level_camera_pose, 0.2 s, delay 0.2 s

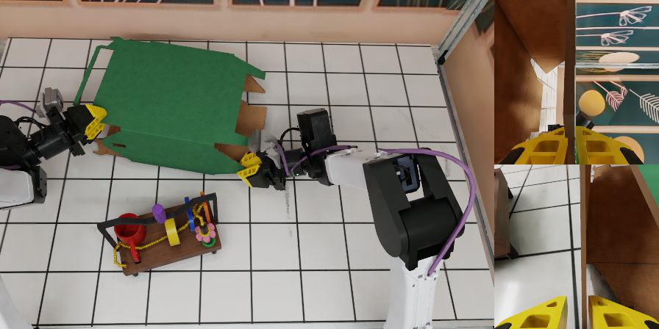R 31 821 387, -92 38 0, 4 10 99, 13. L -259 734 464, 80 0 60, 0 -100 1, 3. Camera 859, 4 90 44, 100 -5 0
R508705347408538500504510599013 L435684366580500560500400501003

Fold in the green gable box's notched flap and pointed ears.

R517701348408540502506509599013 L435684366580500560500400501000
